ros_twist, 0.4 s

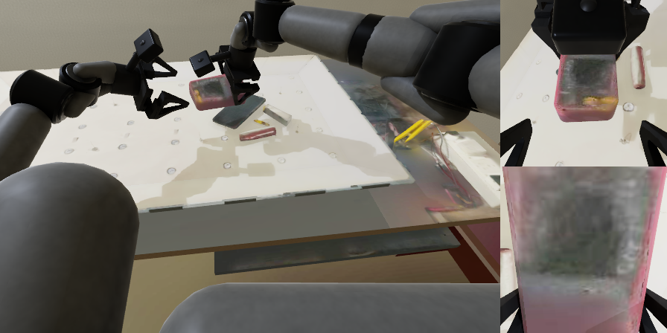R 642 106 229, 28 25 -93, 85 38 36, 79. L 576 224 268, 52 -73 -44, -85 -38 -37, 89. Base. Camera 63 60 544, 70 0 -72, 0 -100 0

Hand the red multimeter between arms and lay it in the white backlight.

right_twist: {linear: {x: 0.005, y: 0.000, z: 0.006}, angular: {x: 0.01, y: -0.02, z: -0.01}}
right_gripper: {position: 0.039}
left_twist: {linear: {x: 0.006, y: -0.006, z: -0.011}, angular: {x: 0.03, y: 0.02, z: -0.01}}
left_gripper: {position: 0.089}
cmd_vel: {linear: {x: 0.000, y: 0.000}, angular: {z: 0.000}}
